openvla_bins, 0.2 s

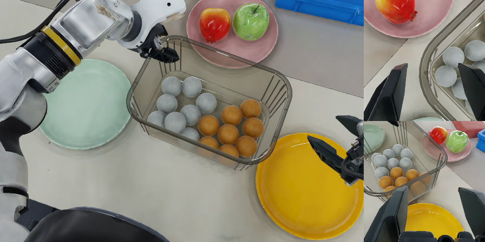R 210 15 544, -50 -50 71, 83 -52 21, 51. L -19 -136 672, 55 9 83, 38 86 -34, 51. Camera 695, 0 -37 -93

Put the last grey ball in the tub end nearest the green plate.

128 128 128 128 128 128 162 125 121 106 129 129 128 163
